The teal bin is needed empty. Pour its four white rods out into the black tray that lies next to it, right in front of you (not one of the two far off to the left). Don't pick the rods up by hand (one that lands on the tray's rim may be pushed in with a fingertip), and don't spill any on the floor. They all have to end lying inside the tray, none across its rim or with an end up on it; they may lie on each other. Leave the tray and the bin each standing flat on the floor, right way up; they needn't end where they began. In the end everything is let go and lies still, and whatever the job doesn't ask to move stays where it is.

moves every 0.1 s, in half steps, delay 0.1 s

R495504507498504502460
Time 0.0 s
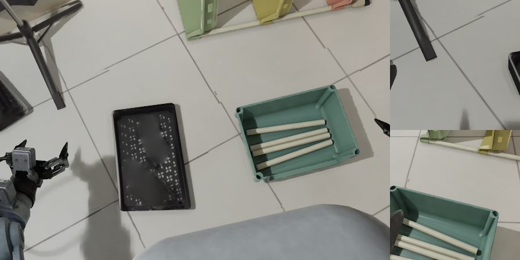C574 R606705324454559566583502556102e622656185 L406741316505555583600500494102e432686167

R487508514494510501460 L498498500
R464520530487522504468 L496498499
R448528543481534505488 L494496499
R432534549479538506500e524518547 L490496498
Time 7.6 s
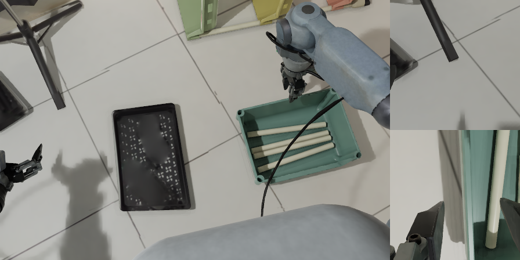C574 R565768354506599484522484404044e604671292 L393734313505555583600500494102e423681166

hold
R496512499500500500515
R494524497500500500515
R499550492
R507570485498500500495
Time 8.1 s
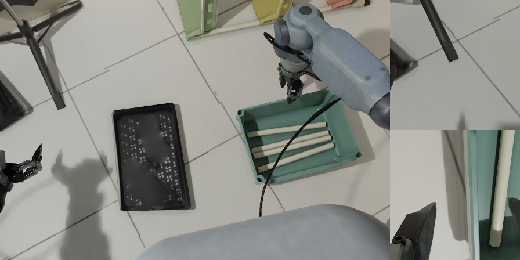C574 R564771355505599485522485404057e603673292 L393734313505555583600500494102e423681166

R512574480498500498471
R515566482498502498473
R515546486498500500460
R512530490498500500466
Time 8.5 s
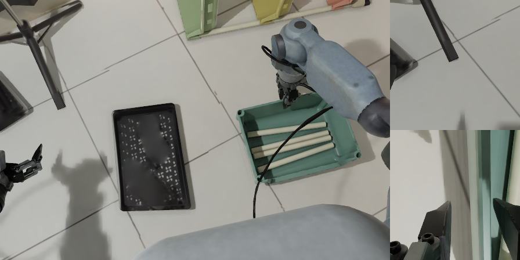C574 R565783353505599485522485404028e599676291 L393734313505555583600500494102e423681166

R507516493498500498478
R503508494
R501508494
R501508494
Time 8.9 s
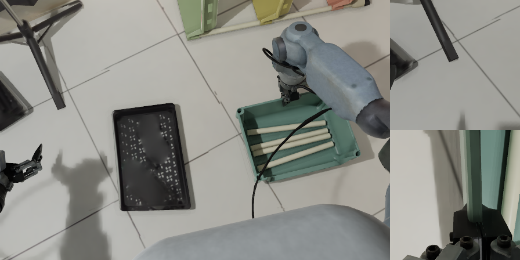C574 R566785352505599485521484404002e598677291 L393734313505555583600500494102e423681166

R503508494
R503508494
R501506494
R501506494
R503508494
R503508494
R501508494
R501508494
R503506494
R503494494
R501480494
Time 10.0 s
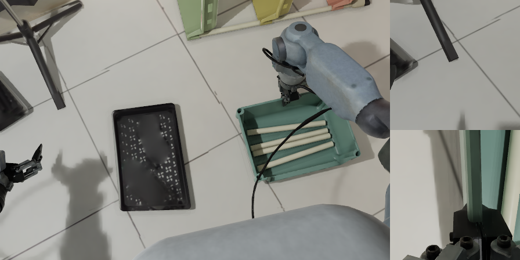C574 R566785352505599485521484404002e599676291 L393734313505555583600500494102e423681166

R503446496
R502420498
R501430506
R497450508
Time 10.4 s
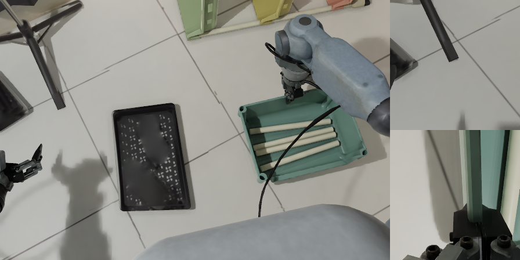C574 R566774351506598484521483404002e603674290 L393734313505555583600500494102e423681166

R498478502
R502492502
hold
hold
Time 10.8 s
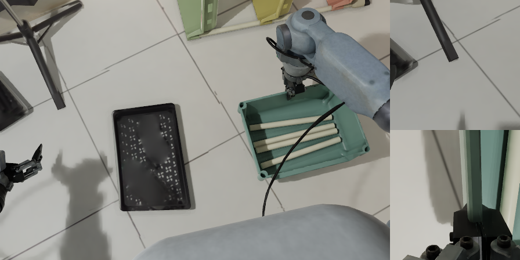C574 R566770351506599484522483404002e605672290 L393734313505555583600500494102e423681166

hold
hold
hold
hold
